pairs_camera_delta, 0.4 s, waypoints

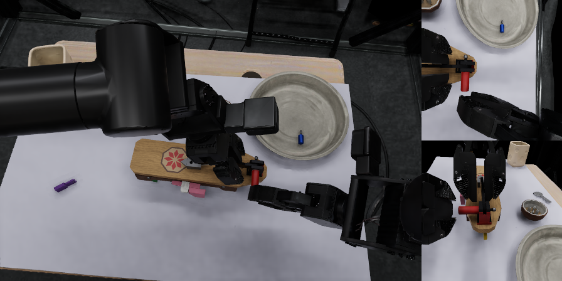R 89 103 635, -69 -1 73, 67 37 64, 0. L 53 49 661, 41 41 81, -9 91 -42, 15. Camera 759, 0 -41 -91

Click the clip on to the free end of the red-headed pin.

R: position x=-2 y=+4 z=-2 rotation rx=-0.4 ry=-0.3 rz=-0.1 | L: position x=+2 y=-6 z=-1 rotation rx=+0.8 ry=+0.3 rz=-0.3 grip=+1
